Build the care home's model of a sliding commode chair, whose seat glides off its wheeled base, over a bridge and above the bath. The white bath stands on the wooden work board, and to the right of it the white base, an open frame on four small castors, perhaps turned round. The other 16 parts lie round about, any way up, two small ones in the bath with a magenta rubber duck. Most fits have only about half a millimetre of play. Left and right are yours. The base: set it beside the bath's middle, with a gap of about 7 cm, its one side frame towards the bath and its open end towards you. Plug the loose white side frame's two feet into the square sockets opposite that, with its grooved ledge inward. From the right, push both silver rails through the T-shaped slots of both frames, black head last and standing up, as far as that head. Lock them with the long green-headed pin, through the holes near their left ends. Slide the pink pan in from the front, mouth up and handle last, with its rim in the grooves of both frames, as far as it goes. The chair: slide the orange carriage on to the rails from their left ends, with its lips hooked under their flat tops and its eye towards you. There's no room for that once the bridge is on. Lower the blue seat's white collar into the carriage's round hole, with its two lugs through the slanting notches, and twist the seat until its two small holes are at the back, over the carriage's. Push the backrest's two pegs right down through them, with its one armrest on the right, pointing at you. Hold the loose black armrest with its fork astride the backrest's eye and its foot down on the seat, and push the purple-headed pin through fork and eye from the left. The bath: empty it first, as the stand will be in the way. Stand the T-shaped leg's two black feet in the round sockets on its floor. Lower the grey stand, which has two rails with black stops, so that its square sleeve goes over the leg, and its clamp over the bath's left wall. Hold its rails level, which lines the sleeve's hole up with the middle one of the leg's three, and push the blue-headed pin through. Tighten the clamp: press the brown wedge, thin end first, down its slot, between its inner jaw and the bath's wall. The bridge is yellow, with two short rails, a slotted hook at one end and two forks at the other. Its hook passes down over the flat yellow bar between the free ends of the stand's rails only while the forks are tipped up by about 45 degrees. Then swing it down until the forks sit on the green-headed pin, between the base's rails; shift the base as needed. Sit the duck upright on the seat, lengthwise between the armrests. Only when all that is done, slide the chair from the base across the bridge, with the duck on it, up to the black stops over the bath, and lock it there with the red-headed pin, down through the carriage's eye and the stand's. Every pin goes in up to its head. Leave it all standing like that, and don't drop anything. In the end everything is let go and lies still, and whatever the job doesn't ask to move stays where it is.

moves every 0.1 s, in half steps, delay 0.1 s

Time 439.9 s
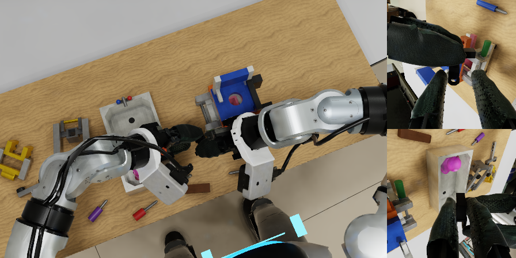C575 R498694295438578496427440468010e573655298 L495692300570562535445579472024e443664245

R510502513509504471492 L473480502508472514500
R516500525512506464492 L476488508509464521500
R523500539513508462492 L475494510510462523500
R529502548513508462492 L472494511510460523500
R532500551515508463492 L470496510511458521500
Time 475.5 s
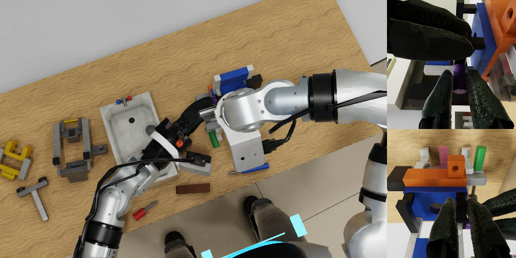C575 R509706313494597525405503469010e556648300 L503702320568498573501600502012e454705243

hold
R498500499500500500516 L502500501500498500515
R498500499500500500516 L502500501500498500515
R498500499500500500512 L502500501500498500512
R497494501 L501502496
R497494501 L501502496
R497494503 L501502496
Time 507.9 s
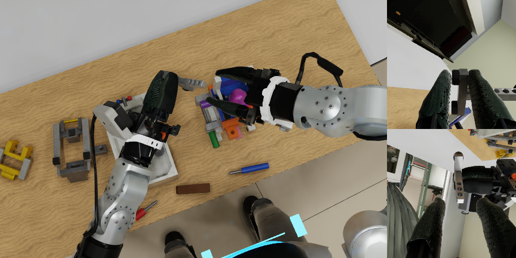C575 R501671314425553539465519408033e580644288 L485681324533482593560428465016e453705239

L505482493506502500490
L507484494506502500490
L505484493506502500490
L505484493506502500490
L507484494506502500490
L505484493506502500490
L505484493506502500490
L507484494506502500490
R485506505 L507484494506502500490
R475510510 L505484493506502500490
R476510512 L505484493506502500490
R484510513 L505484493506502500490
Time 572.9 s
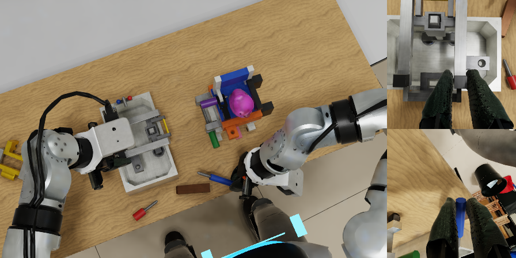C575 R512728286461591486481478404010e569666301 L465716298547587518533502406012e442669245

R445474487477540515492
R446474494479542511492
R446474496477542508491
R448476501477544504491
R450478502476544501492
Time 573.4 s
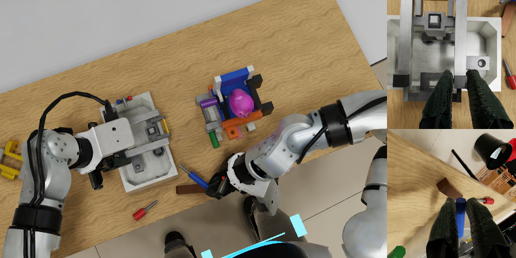C575 R501724284450586486457462418010e565669302 L465716298547587518533502406012e442669245

R454478503475542497492
R455478506475542497492
R458480509475540492491
R460478510475540492491
R473480509484526496491
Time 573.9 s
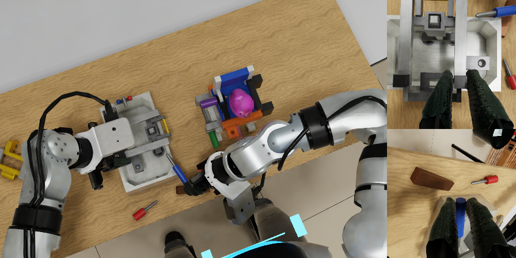C575 R492723284451586487433452443010e559672303 L465716298547587518533502406012e442669245

R477482508485524494491
R476482508483522493491
R476482508485522494491
R479482509488516498491
R477482508492510499491
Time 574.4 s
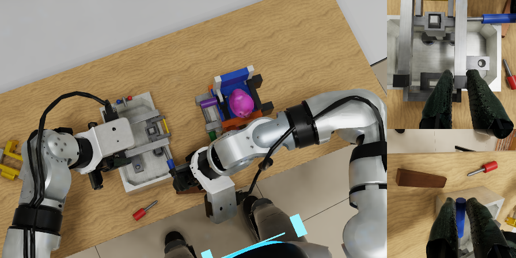C575 R488722285454588485421452463010e554673303 L465716298547587518533502406012e442669245

R477482508494508500491
R477484508494508500491
R480484507496506500491
R483482504
R489482502
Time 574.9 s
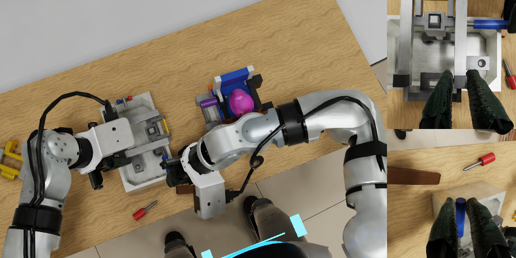C575 R485722287457589484417454470010e551673303 L465716298547587518533502406012e442669245

R491482501
R492482499
R492482499
R491482501
R492482499
R491484501
R491482501
R491482501
R492482499
R492482499
R492482499
R487474499499500508491
R482466497500500511491
R484468496500498511491
R489474496501498509491
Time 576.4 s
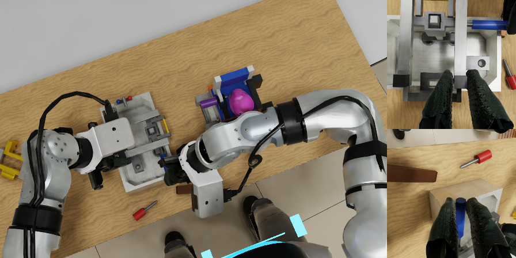C575 R484721287456588484417453471010e551673303 L465716298547587518533502406012e442669245

R491478496500498506491
R490480498
R492480499
R492482499
R492482499
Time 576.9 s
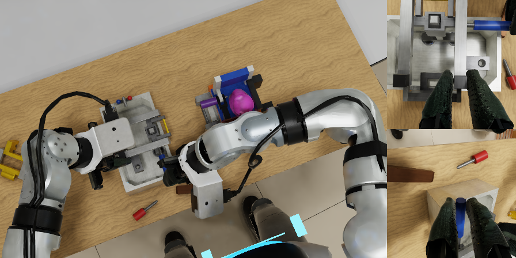C575 R484720286455588483417452471010e551672303 L465716298547587518533502406012e442669245

R491482501
R492482499
R492482499
R491482501
R492482499
R492482499
R487482501502500507491
R483482504502500507491
R484484507502500507491
R486482509502500507491
R489482506502498507491
R489482502502498507491
R489482500502498507491
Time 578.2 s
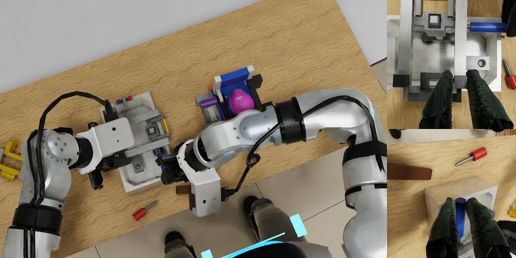C575 R483720287454587483418451471010e550673303 L465716298547587518533502406012e442669245

R491482501502498505491
R491482501
R491482501
R491484501
R491484501
R491484501
R492482499
R492482499
R492484499
R491484501
R490484503
R490484503
R490484505
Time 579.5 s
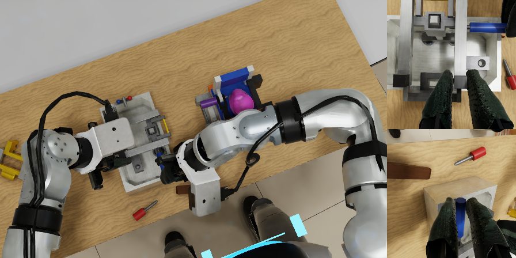C575 R483720287454587483418451471010e550672303 L465716298547587518533502406012e442669245

R489484506
R488482508502498505491
R488482508502498505491
R490482505502498505491
R489484500502498507491
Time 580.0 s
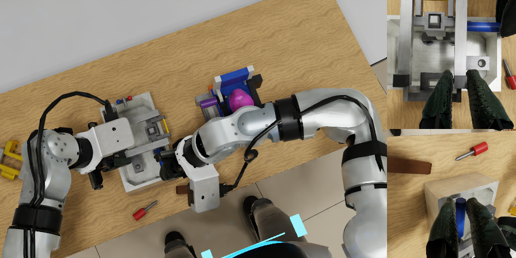C575 R482720289454587484418451471010e550672303 L465716298547587518533502406012e442669245

R491484501500498506491
R491484501
R492484499
R491484501
R492484499
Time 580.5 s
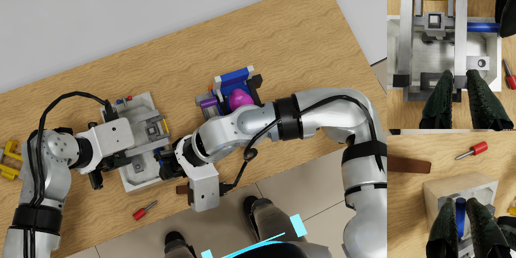C575 R482720289454587484418451471010e550672303 L465716298547587518533502406012e442669245

R491484501
R491484501
R491484501
R492484499
R492484499
R491484501
R489484506
R487484510
R486484514
R485482518
R485482518
R486482514
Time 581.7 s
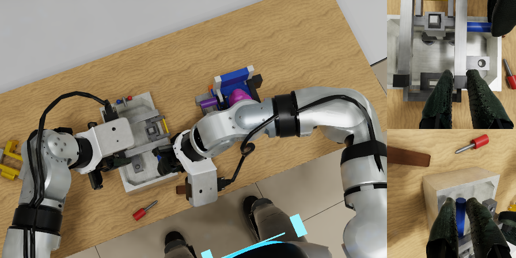C575 R481720292454587484418451470010e549672303 L465716298546587518533502406012e442669245

R487482510
R488482508
R488482508
R488482508
R490482505
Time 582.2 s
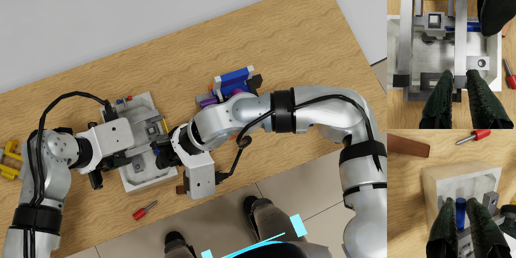C575 R481720294454587484418451470010e548672303 L465716298547587518533502406012e442669245

R491482501
R491482501
R489482500
R491482501
R491482501
R491482501
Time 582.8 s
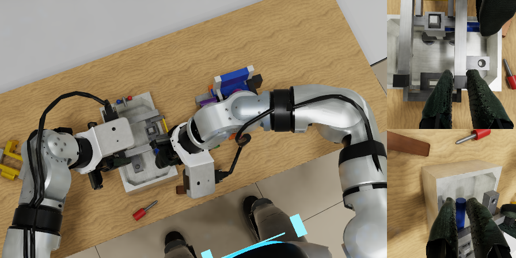C575 R480720294454587483418451470010e548672303 L465716298547587518533502406012e442669245

R491482501
R491482501
R491482501
R492484499
R492486499
R492488499
R491488501
R491488501
R491488501
R491488501
R492488499
R492488499
R494488500
R493488502
R493488502
R493490502
R493490502500500504514 L500502500497500501515
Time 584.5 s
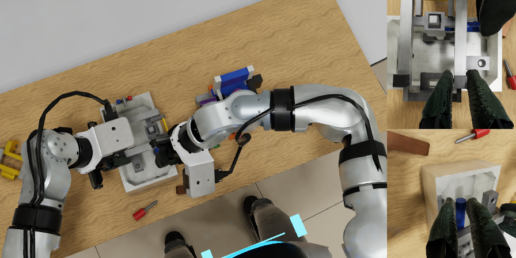C575 R480719295454587483418451470010e548671303 L465716298547587518533502406012e442669245

R493488502500500504513 L500502500497500501515
R496492500501500503509 L500502500498500499511
L496502499
hold
hold
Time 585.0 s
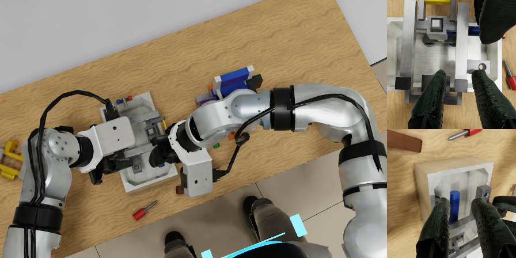C575 R479718295452586484419449470022e548671303 L465715298547587518532502405025e442669245

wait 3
R504494500 L493494497
R508486501 L488486498
R507480503 L486478497
R508478501 L486474499
R508478501 L486474499504500501500
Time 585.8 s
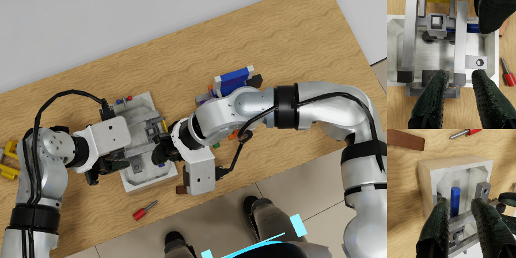C575 R480715296452586485419450471022e549669303 L464714298547587517533500406025e442668245

R509478499 L487474501
R516486487501494503500 L490482503
R525494473505492504500 L495488502
R528502468516484508500 L497494501
R524508471525476514500 L499494504
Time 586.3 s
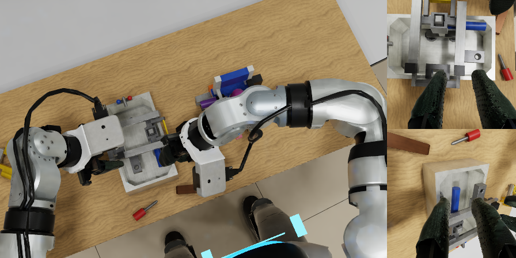C575 R484712294452586485420449467022e553667304 L462710297547587517533501406025e442667244

R525512473529470513500 L499494504
R529518475530470512500 L499494502
R532522474531468510500 L501496503e503486499
R534522474529468509500 L501496503e503486499
R533524476529466509500
